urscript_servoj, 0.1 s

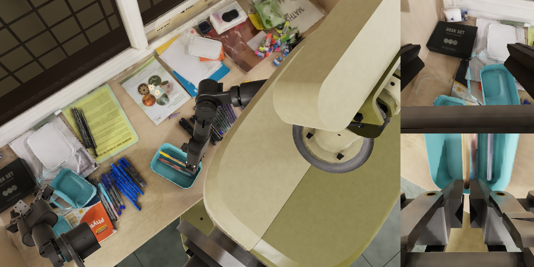R joints -85 102 56 -58 9 63 22, 276 0 96, -7 27 -96, 14 -95 -28, 6. L joints -79 -90 106 -100 19 45 -21, 586 402 253, 72 0 -69, -2 -100 -2, 78. Torso joints 433. Base. Camera 104 186 1287, 18 -24 -95, -79 -61 0
servoj([-1.4802, 1.7771, 0.9831, -1.0129, 0.1608, 1.1074, 0.3860]) # right
rq_move(237) # right
servoj([-1.3752, -1.5774, 1.8453, -1.7398, 0.3368, 0.7828, -0.3639]) # left
rq_move(0) # left
set_torso([0.433])
set_base([0.000, 0.000, 0.0000])

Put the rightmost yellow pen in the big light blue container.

servoj([-1.4682, 1.7886, 0.9932, -0.9482, 0.1607, 1.0600, 0.3694]) # right
rq_move(255) # right
set_base([0.000, 0.000, -0.0002])
